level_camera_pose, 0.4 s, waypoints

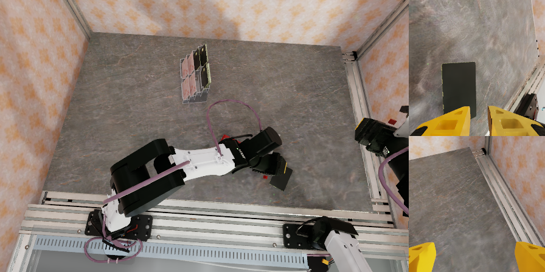R 436 499 219, 31 58 75, 93 0 -38, 66. L 246 712 179, 75 66 -3, 62 -71 -34, 15. Camera 780, 1 93 37, 100 -1 0
R609625305531558575593500462066 L561678295575566497562429466015

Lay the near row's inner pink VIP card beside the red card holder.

L542661308564576509575440473016
